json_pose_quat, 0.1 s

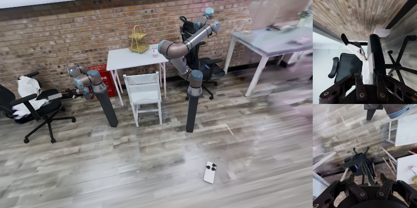R 377 -601 1092, 50 -1 -87, 0 100 -1, 88. L 103 1166 487, -30 95 0, 0 0 -100, 40. Camera -1279 -377 1671, 72 15 -68, 14 -99 -7
{"right": {"position": [0.377, -0.601, 1.092], "rotation": [0.259, -0.001, 0.966, -0.005], "gripper": 0.088}, "left": {"position": [0.103, 1.166, 0.487], "rotation": [0.699, -0.698, -0.109, 0.106], "gripper": 0.040}}

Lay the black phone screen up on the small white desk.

{"left": {"position": [0.102, 1.167, 0.485], "rotation": [0.699, -0.698, -0.109, 0.107]}}
